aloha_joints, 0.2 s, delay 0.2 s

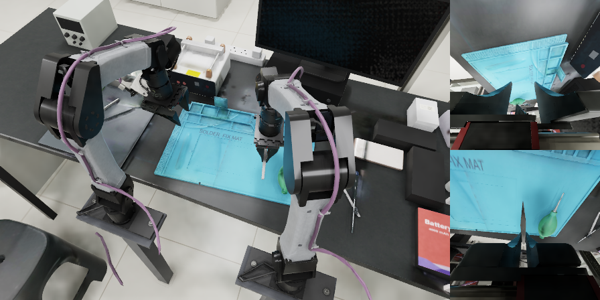R joints 27 103 76 -58 1 14, 274 -82 81, 8 2 -100, 23 -97 0, 9. L joints 0 91 68 -60 0 -89, 306 194 110, 13 -1 -99, 99 -2 13, 53. Camera -199 -146 783, 53 21 -82, 36 -93 0
[0.002, 1.594, 1.193, -1.039, 0.007, -1.550, 0.61, 0.471, 1.801, 1.325, -1.012, 0.016, 0.242, 0.10]

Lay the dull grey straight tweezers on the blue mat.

[0.424, 1.705, 1.232, -1.023, 0.013, -1.691, 0.52, 0.605, 2.036, 1.375, -0.934, 0.003, 0.466, 0.00]
